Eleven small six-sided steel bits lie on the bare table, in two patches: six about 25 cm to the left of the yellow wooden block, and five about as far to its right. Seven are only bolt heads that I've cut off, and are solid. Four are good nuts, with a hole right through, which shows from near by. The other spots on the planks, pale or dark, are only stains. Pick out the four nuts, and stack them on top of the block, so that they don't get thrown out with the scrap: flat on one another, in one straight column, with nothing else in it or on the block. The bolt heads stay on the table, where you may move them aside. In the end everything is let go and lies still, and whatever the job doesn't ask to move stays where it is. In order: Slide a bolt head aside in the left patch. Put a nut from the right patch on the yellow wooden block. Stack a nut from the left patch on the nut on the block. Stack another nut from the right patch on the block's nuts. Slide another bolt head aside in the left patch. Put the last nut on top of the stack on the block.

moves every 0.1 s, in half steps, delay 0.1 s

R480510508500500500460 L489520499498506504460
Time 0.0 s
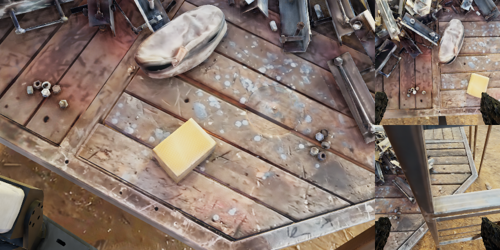C566 R597594280540555573587502451094 L480593346525587542585501448094

R460520518500500500460 L480540499494512508460
R443530525498498499460 L468562497492520512460
R443528525499502497466 L466564496494530512466
R455520522502508496476 L471562496495536509476
R467520521495504497492 L474558494498540508493
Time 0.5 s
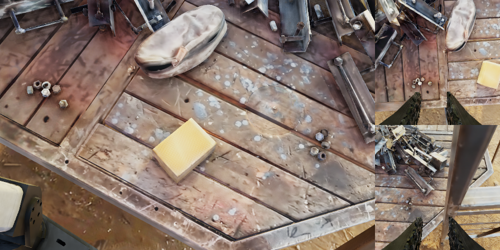C566 R581601286532560573592500460022 L471608346518594530581503441021

R476520521488502496500 L476560494498542508500
R480522521484496496500 L479560494498542508500
R477528524479490498500 L476560494496540507500
R477536524476488499500 L475564496496540507500
R474532520476486499500 L474566498495540506500
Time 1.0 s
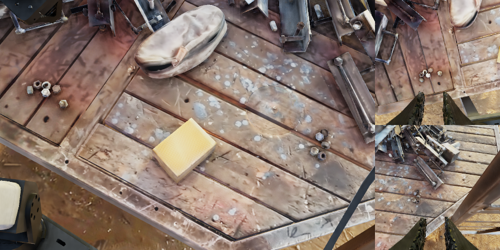C566 R576608290527568568594496467022 L464621344514597521569505428021

R474532520477482497500 L474572498494540508500
R477528520475480496500 L470576501491540509500
R480530521476478494500 L469576500490540511500
R484536523475476496500 L464578500491538513500
R484542523474476498500 L461578498490538515500
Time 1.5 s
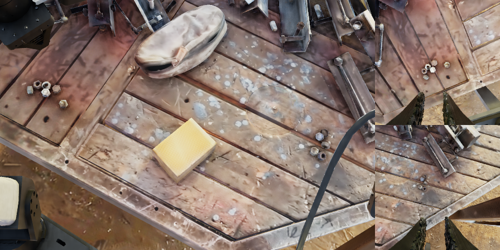C566 R571618295519579558597491479022 L458637344512599511554503416021

R486540524474474498500 L459578497490536515500
R485540526473472500500 L456578498489536517500
R485542526475470501500 L454580497489538517500
R485542526474470503500 L455578495489536517500
R485554529471466503500 L458572494491530513500
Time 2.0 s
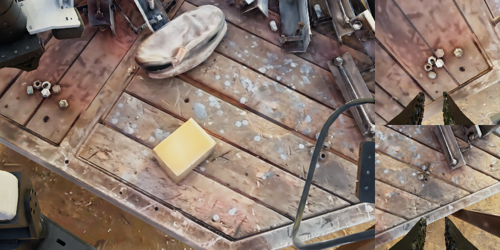C566 R571629300514589544599487494022 L450653344503600502537501407021

R490562533466462505500 L462564496495522511500
R492570534462458505500 L475540496497516505500
R492574534459458506500 L487522495496512503500
R491574531459458506500 L494508495497508501500
R492572525459458506500 L496506489496506500500
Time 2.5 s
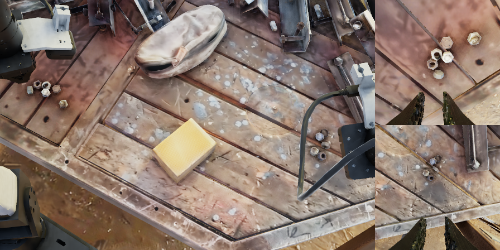C566 R572645310506597523597490520022 L445660345499600503529503404021

R490550511470468507500 L498506486494504499500
R489544504470472507500 L499506484491504500500
R488536501471474508500 L499504484491504500500
R488538505471476508500 L501504485492502498500
R487540495472478506500 L501500485494500499500
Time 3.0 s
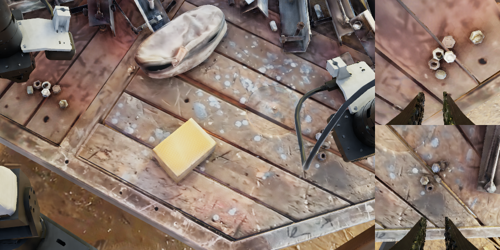C566 R573653315503599511594493534022 L445661345499600502527502404021

R484534487475484505500 L502500487
R486526488479488505500 L502500487
R488522489484490505500 L503500490
R490522488484492505500 L501500494
R490522488484492505500 L502500496
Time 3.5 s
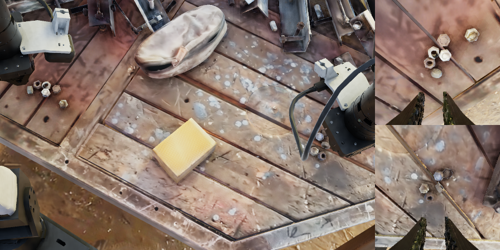C566 R573658316502600505592496540022 L445661343499600500527500404021

R491522491485494503500
R489522490487494504500
R491516487487494504500
R490512488489494504500
R490508488489496504500
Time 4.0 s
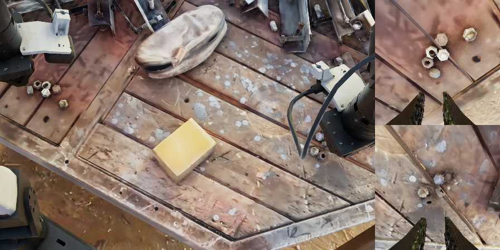C566 R573660317501600503591498541022 L445661343499600500527500404021

R490508488489496504500
R490508488489496504500
R490508488489496504500
R489506486489496504500
R490504484492498503500
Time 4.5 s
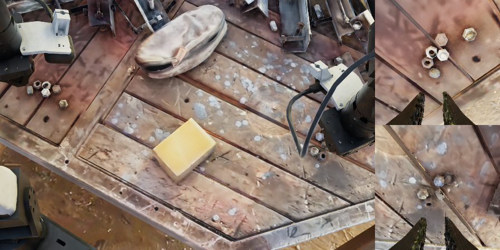C566 R572661317501600501591499542022 L445661343499600500527500404021

R495500488495498502500
R497500492
R498500495
hold
hold
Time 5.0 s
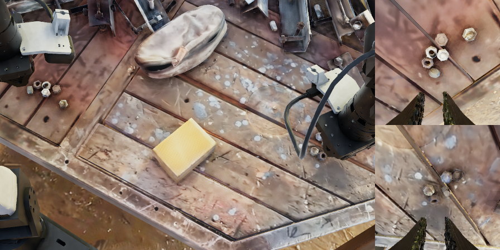C566 R572661316500600499590500543022 L445661343499600499527500404021

hold
R498508499499488502500 L502514501500504500500
R496516498500474500500 L506530501500508500500
R495524497500462500500 L505544503502508501500
R496532495500460500500 L503546513504506500500
R496530500502466501500 L500534522509506500500
R499532506504476500500 L499524529511506501500
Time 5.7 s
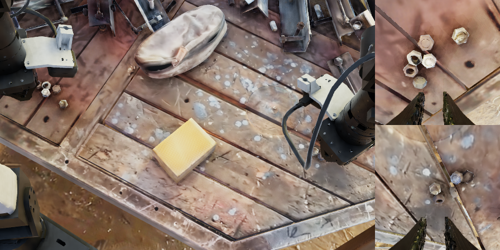C566 R571663313500600496581502559022 L445667339500600495527495404021

R501534512504486500500 L499516529511506501500
R502538510504490500500 L501516525511506501500
R500538509504494500500 L500518522511506501500
R500534509504496500500 L501518521508506502500
R501532512 L501518521508506502500
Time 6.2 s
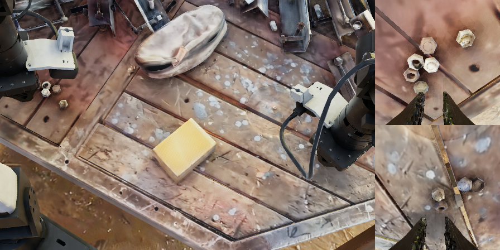C566 R571667313500600496577503564022 L445668340500600495527496404021

R501532512 L501518521508506502500
R500528509 L501518521508506502500
R499524506 L501518521508506502500
R499518506 L501518521508506502500
R499516506 L501518521508506502500
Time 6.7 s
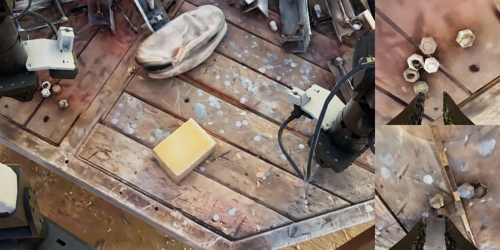C566 R571669314500600496577502564022 L445668340500600495527496404021

R499514506 L501518521508506502500
R499514506 L501518521508506502500
R499512506 L501518521508506502500
R500510504 L501518521508506502500
R498506504 L501518521508506502500
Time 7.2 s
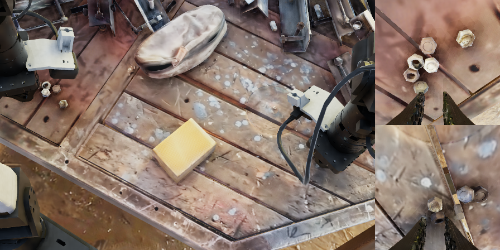C566 R571671314500600498577501564022 L445668340500600495527496404021

L501518521508506502500
L501518521508506502500
L501518521508506502500
L501518521508506502500
L501518521508506502500
R500500500500500500487 L501502516508506502500
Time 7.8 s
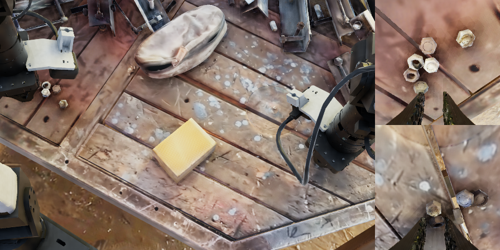C566 R571671315500600498576501564018 L445668340500600495527496404021

R501500498500500500487 L499488511508506502500
R501498498500500500494 L499480515508506502500
R501500498 L500476522509506500500
R509498496 L499474524509506500500
R519496494 L499474524509506500500
R529494492500500500505 L499476524509506500500
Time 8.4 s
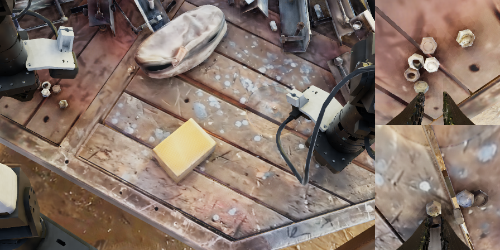C566 R571671315500600498576501565014 L445668340500600496527496404021

R534492490 L500476522509506500500
R542492488 L501478521508506502500
R548490486 L501478521508506502500
R534490490 L501478521509506500500
R522490493 L500480518508506502500
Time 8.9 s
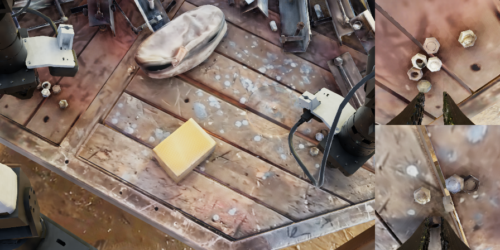C566 R576671314498600499576502565014 L445667341500600497527497404021

R513490496 L499486511506504501500
R512490495 L500494504
R512490495499502497516
R512490495499502497516
R512490495499502497511
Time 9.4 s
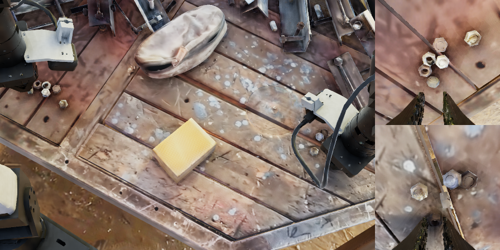C566 R577671314498600499576502565028 L445665343499600500525500403021

R511490496
R506490496
R504490497
R503476499
R504460502
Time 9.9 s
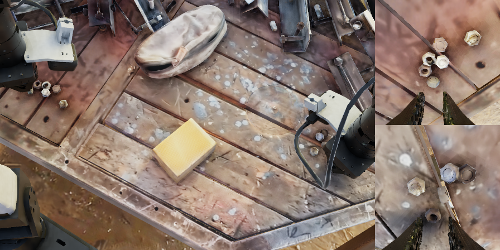C566 R577671312499600497576503565029 L445665343499600500525500403021

R503442504
R504432506
R502430505
R501446503
R493462505
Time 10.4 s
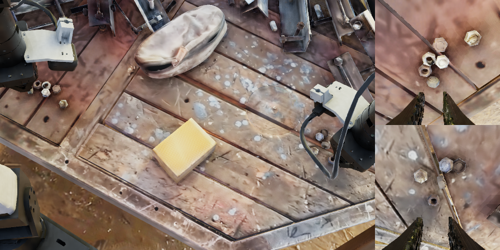C566 R578663313499600498576502565029 L445665343499600500525500403021

R486474506
R482476513
R486480513
R487490512
R489500508
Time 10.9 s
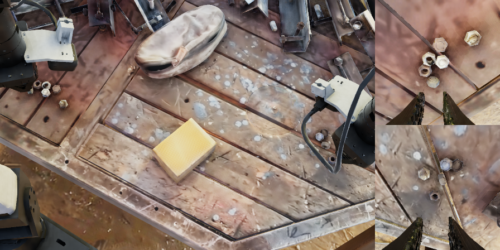C566 R577661314499600497575503566029 L445665343499600500525500403021

R491506509
R491510509
R491512509
R491512509
R491510509
R491512509
R494512508
R495510509
R498506508
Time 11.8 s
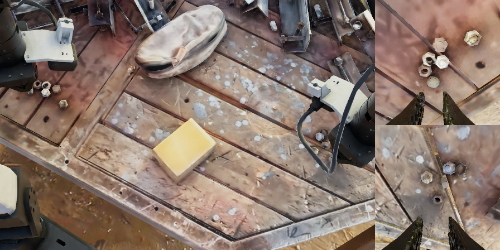C566 R576662314499600497576502565029 L445665343499600500525500403021

R501504507
R501504503
hold
hold
hold
